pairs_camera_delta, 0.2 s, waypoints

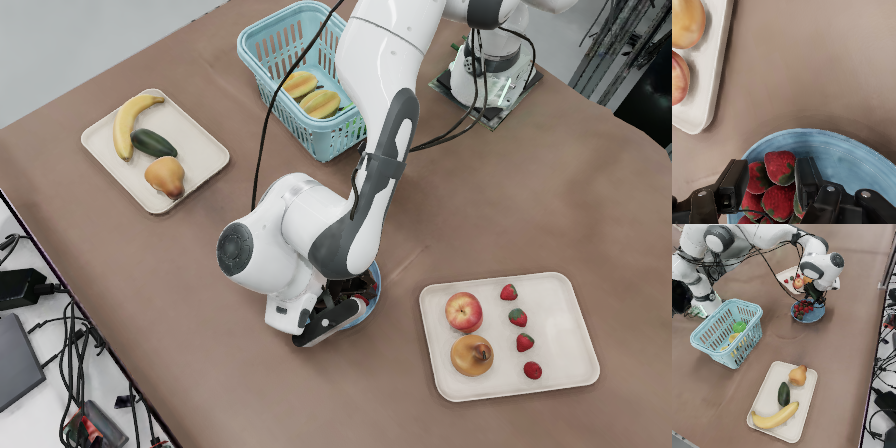R 40 144 959, 48 32 82, -80 55 26, 39. Camera 966, 0 -45 -89

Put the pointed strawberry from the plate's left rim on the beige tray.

position x=-1 y=+6 z=+11 rotation rx=-0.2 ry=-2.4 rz=+0.1 grip=+1
